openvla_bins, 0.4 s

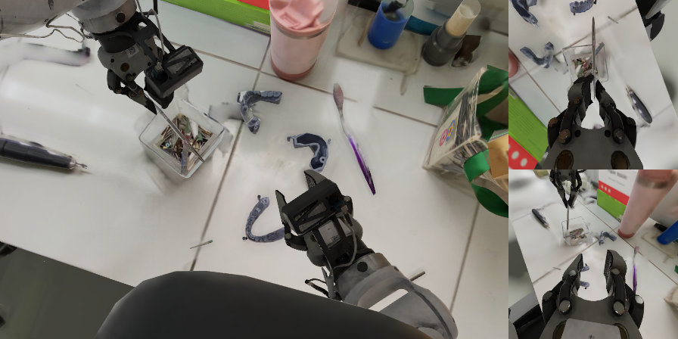R 53 25 864, -51 -69 52, 84 -53 12, 40. L -146 -95 921, 28 67 69, -74 60 -29, 3. Camera 1004, 0 -19 -98

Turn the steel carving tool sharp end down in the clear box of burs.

87 113 135 122 120 90 72 125 134 127 118 124 93 0
